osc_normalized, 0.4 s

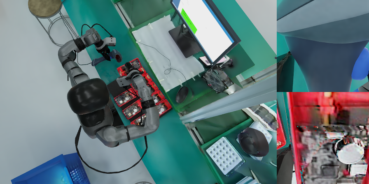R 240 138 176, 5 71 -70, -6 70 71, 63. L 181 296 83, 21 -47 -86, -32 -86 39, 53. Camera 119 -185 1114, 11 20 -97, 88 -47 0

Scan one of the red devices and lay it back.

[-0.361, -0.032, -0.330, -0.678, -0.003, 0.111, 0.45, 0.000, 0.000, 0.000, 0.000, 0.000, 0.000, 0.70]
